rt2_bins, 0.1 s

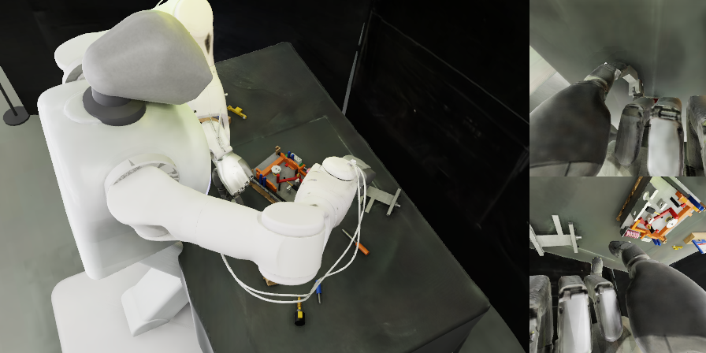R 500 -175 160, 7 22 -97, -100 4 -6, 21, tips -48 -81 197, -44 -108 196, -27 -77 97, -8 -79 92, 11 -86 81. L 251 -8 11, 4 -7 -100, 50 -86 8, 18, tips -45 80 193, -46 107 193, -27 78 98, -5 79 94, 13 85 84. Camera -59 -776 1223, 29 53 -80, 89 -46 1

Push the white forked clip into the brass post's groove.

0 128 128 128 128 128 128 191 128 128 128 128 128 128 128 128 128 128 128 128 128 128 128 128 128 137 128 128 128 255 128 128 128 128 128 128 128 128 128 128 128 128 128 128 128
